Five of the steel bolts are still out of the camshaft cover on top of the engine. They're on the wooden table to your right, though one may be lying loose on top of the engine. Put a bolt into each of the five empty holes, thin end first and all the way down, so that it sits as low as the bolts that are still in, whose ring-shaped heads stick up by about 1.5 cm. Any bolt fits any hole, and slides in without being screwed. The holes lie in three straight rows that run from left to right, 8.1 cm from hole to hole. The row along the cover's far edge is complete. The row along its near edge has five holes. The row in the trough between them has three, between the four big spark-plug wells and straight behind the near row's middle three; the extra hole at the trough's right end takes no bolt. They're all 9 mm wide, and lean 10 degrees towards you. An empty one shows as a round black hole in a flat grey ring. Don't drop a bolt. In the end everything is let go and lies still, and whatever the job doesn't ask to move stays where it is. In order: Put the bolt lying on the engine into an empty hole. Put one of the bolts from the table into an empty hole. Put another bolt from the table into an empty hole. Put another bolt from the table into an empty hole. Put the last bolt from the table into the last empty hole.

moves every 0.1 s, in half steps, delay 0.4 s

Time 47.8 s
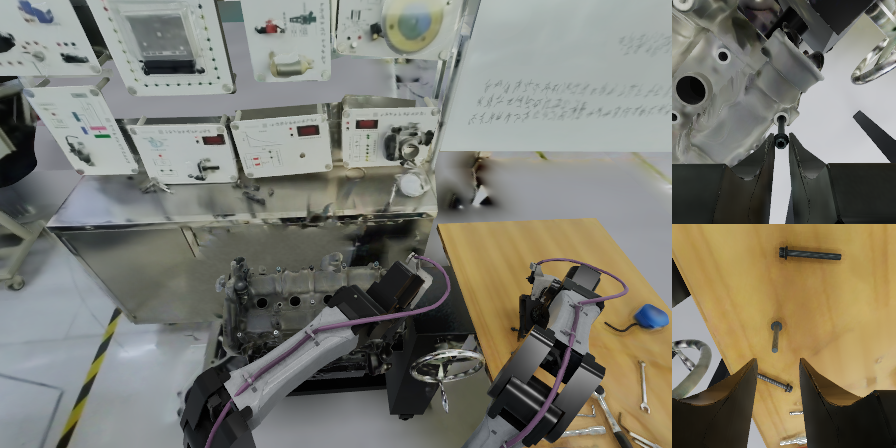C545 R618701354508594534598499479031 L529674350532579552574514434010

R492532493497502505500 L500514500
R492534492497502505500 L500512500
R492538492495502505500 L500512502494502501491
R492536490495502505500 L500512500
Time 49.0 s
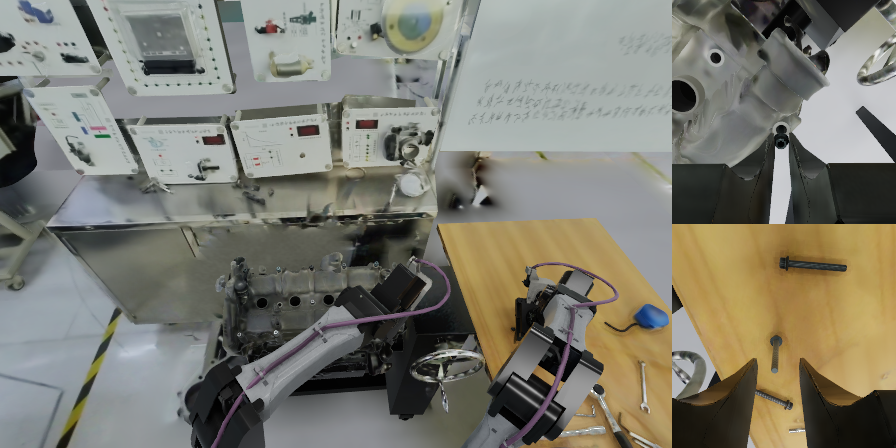C545 R618706355509593535598499479031 L529679351528581551574515435010

R492524492495502505500
R494524491495502505500
R494520491497502505500
R497512495
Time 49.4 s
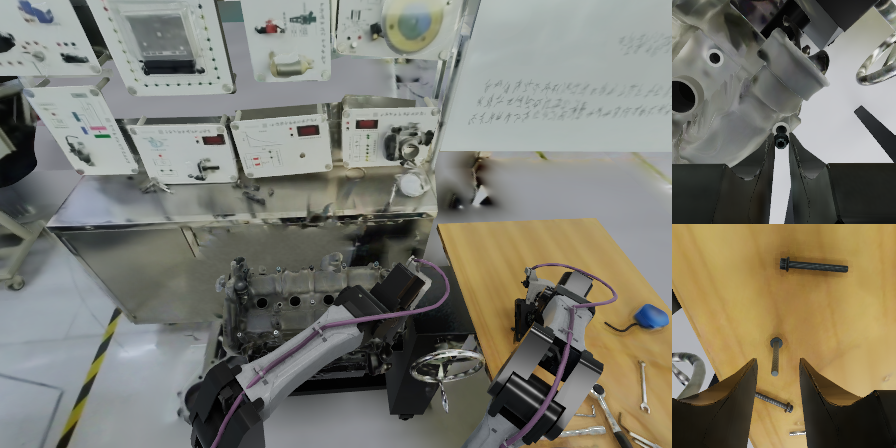C545 R617707355509593536598499480031 L529679351529582550574514434010

R500504498
hold
hold
hold
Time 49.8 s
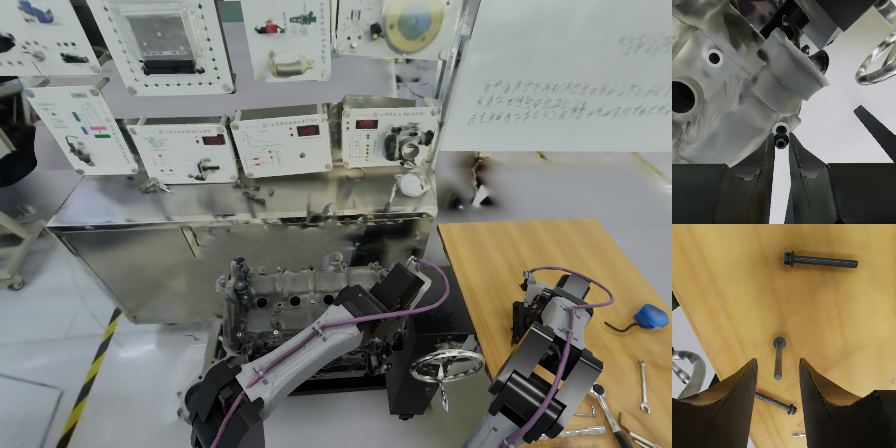C545 R616709354507594534598500479031 L529679351529582550574514434010

R502500498500500500468 L501482496500500502533
R502500498500500500468 L501466494500500502533
R498480498500500502486 L506448499498498490524
R494458499501500506500 L513430505497498476500
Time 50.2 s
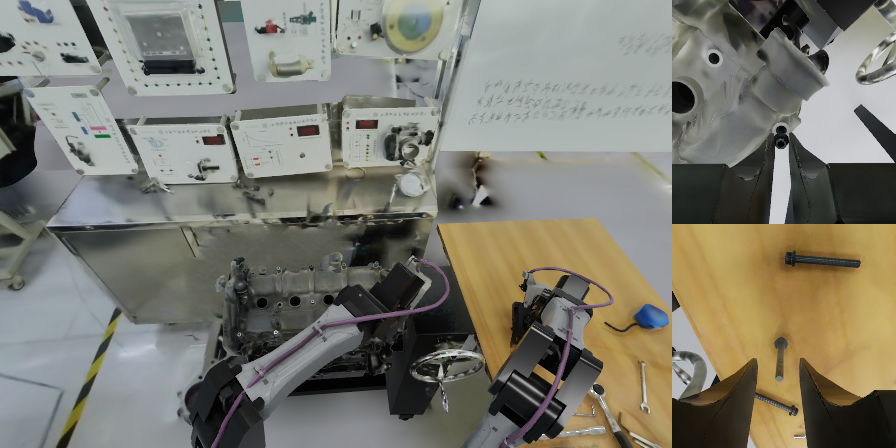C545 R616710354507594534598501479031 L529679351529582550574514434010

R482432502508502517500 L511434506491496467500
R476408513518504525500 L504442509486494464500
R486412521523504520496 L504452507487494470500
R480410521525506521496 L506446507489494468500
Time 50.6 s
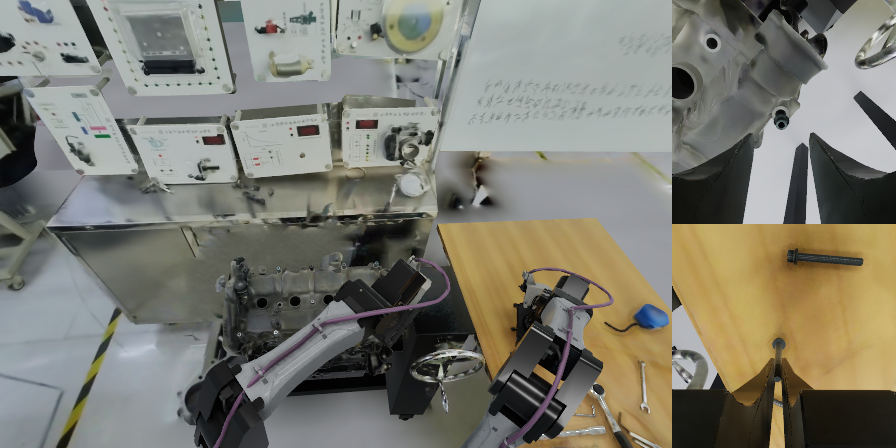C545 R615710353505594533598502479005 L528676349528585545573512432041

R465404516526508527496 L508442507488496464500
R470410515525506521496 L503448505489496470500
R467400518529508522496 L500444508489496468500
R458392515530508524496 L502438508488496464500
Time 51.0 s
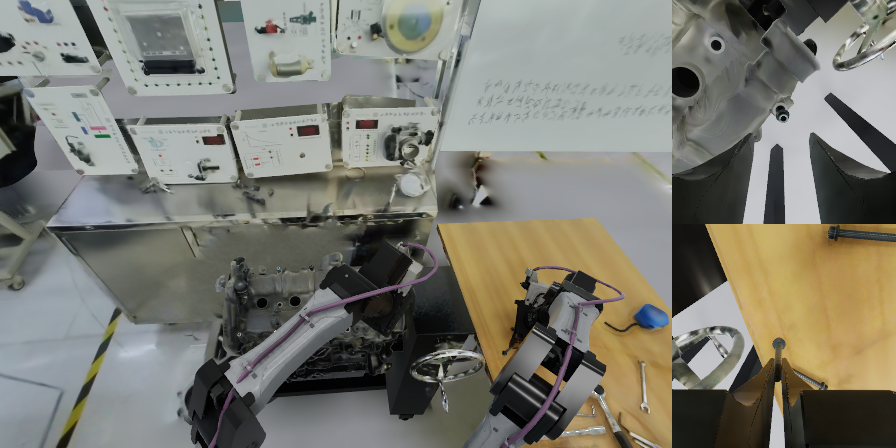C545 R610704352492594533596516478005 L527672350536585538575498434041

R465400516529506520496 L504444507489496468500
R461398517529506522496 L502440508488496466500
R454398512530508526496 L502438508486498464500
R461408511527508521496 L501446506489498470500
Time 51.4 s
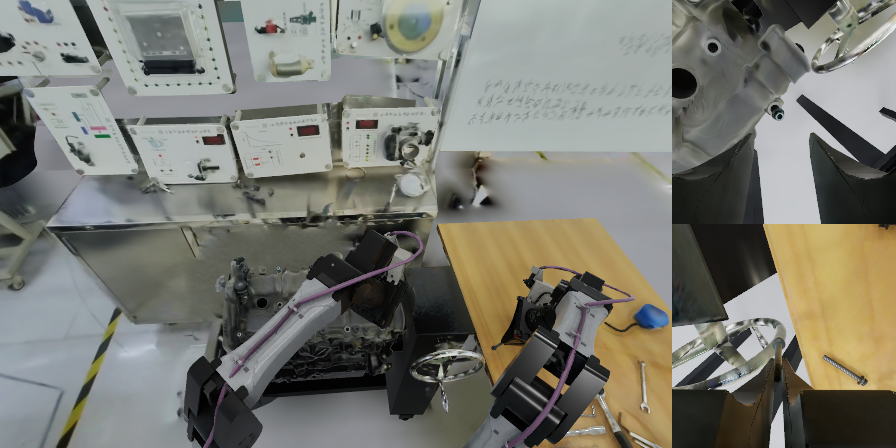C545 R603698352478590538591533476005 L527669351546583531575483436041

R455404508528508525496 L500446510489498468500
R441406503525506531496 L502452510484498467500
R449422501523506528496 L502454510489498470500
R444422498523506530496 L501454512487496470500
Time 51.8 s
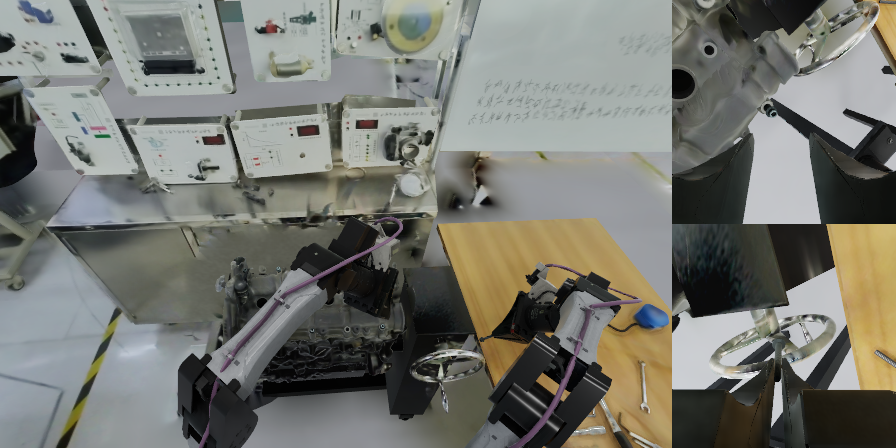C545 R594690352464582545583550475005 L526665352557579524573466440041

R436418496522508534496 L503454512484498467500
R446424496519506529496 L503458514488498472500
R442420496521506532496 L501456516487498470500
R434418496522506536496 L501456516484498467500
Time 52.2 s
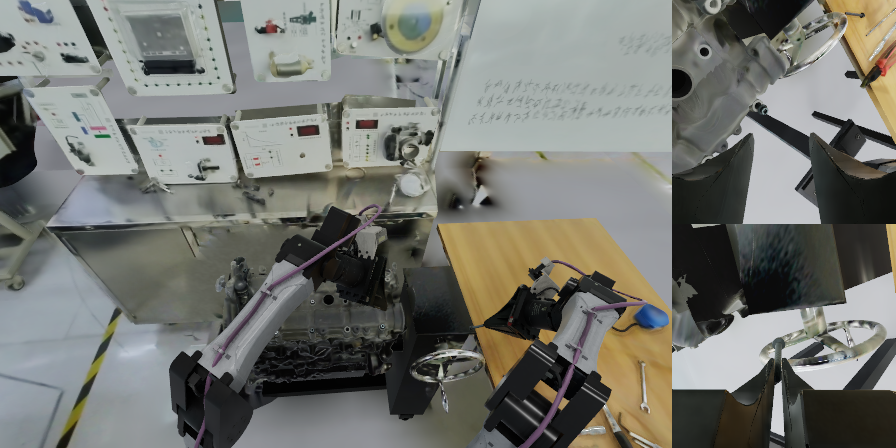C545 R586679354454570555573565478005 L524659354567571518568450446041

R439426495519506531496 L503458512489498470500
R438420497521506532496 L499458513485498470500
R432416497524506536496 L498460509481500469500
R438426495519504533496 L498468509484500473500
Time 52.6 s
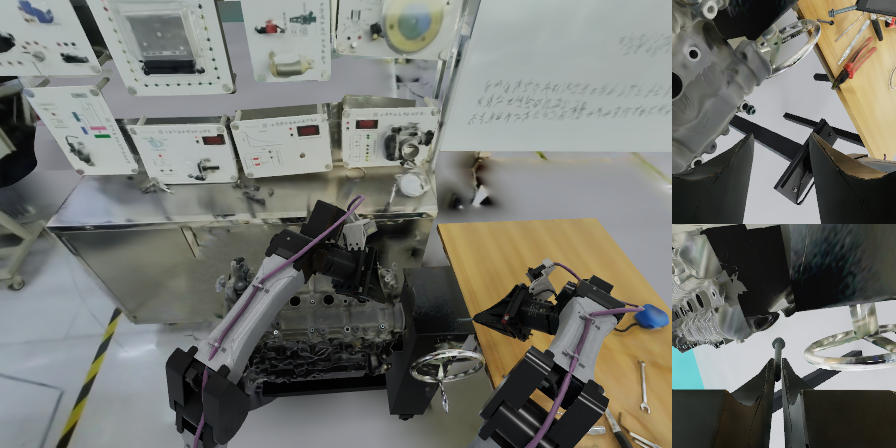C545 R579673353446559560562576480005 L523656355575565514563438452041

R429420495518502537496 L497464513483498471500
R423418496519502539496 L496462509481498469500
R431426493514502536496 L497474505480500476500
R423418486510502545496 L494478501476500475500
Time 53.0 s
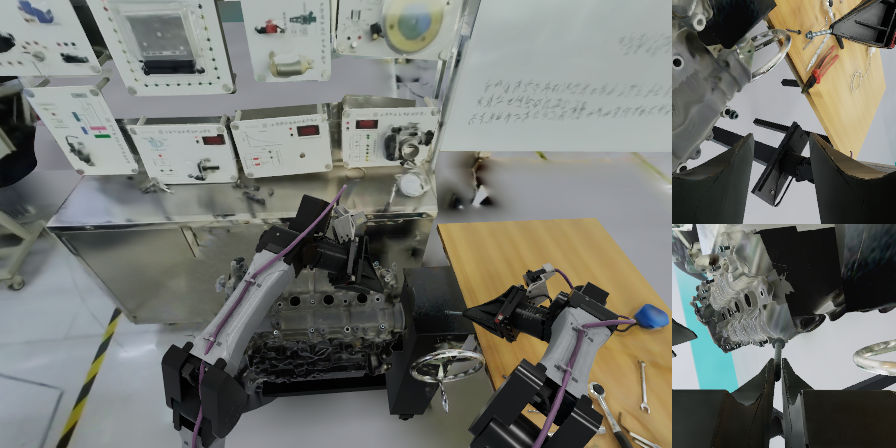C545 R570665353440543568545588484005 L523651358584553510552425460041

R421420487509502549496 L495474505477500472500
R423430478496498554496 L495478503476500477500
R417432475480496568496 L494472501474500475500
R419440485483498569496 L497468503475500471500
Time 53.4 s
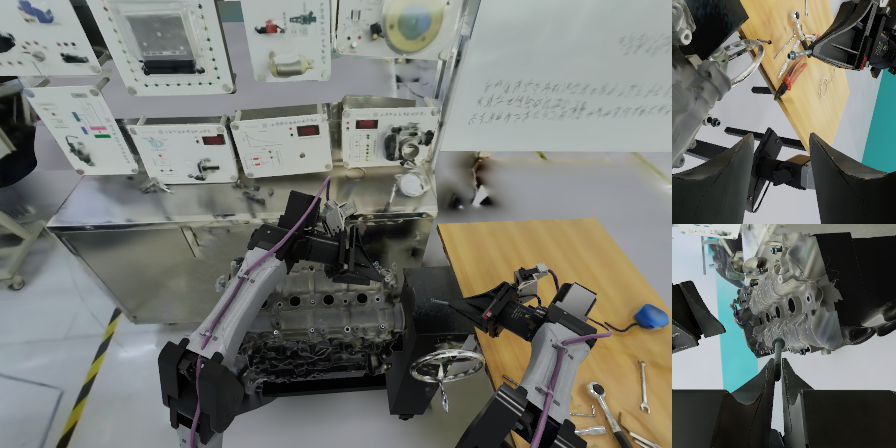C545 R562657354438526574535594496005 L522646361591542507541416466041

R431450486473500565496 L495476497474500477500
R436456500469502562496 L499474486471498480500
R446460516478506548496 L506468482477498480500
R452462525489510535496 L507466478477498480500
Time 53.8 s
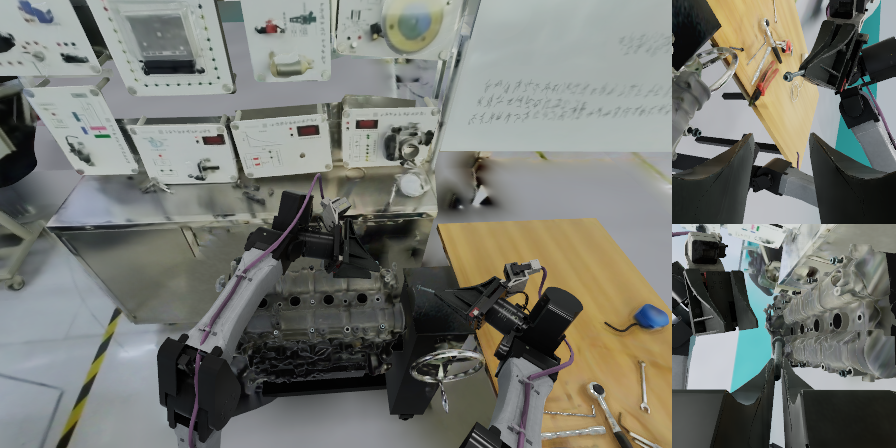C545 R551648355435505576525596515005 L522643364596529505529409472041

R464464524495514526496 L506456472480500484500
R482470520500514516496 L503450469487500488500
R497472513504514509496 L510450463494500489500
R504476507507512503496 L516452462500500490500
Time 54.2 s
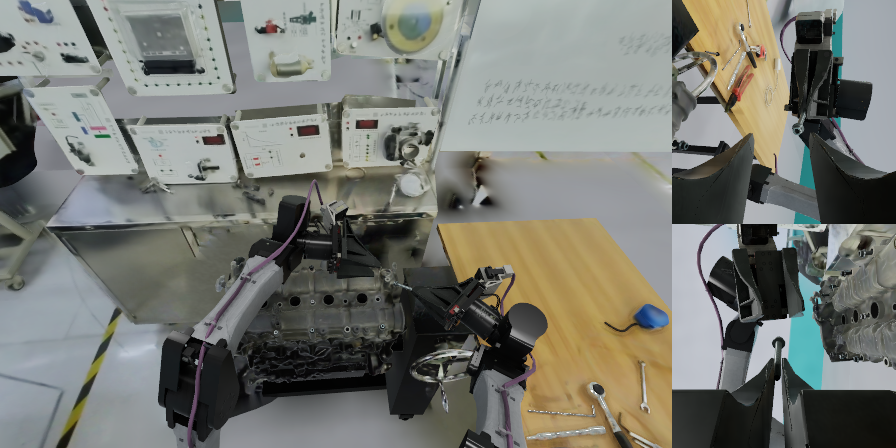C545 R540644353431496572502600507005 L523644366598520504520404481041

R501480506506510501496 L518456463498500490500
R500482502506508501496 L520460463498500492500
R500482502506508499496 L519462467501500494500
R500484500506506499496 L518462469503498493500
